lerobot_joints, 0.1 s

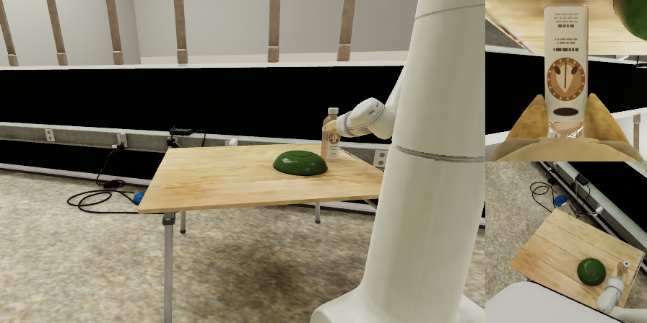R joints -15 48 57 134 -138 85 -36, 535 -146 125, 94 -12 -31, 13 99 0, 66. Camera -353 469 332, 91 -26 -31, -27 -96 0
{"j1.pos": -15.4, "j2.pos": 47.7, "j3.pos": 57.0, "j4.pos": 133.8, "j5.pos": -138.1, "j6.pos": 85.4, "j7.pos": -35.8, "grip.pos": 44}

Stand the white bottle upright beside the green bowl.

{"j1.pos": -16.6, "j2.pos": 49.1, "j3.pos": 57.6, "j4.pos": 132.7, "j5.pos": -139.3, "j6.pos": 85.3, "j7.pos": -37.3, "grip.pos": 17}
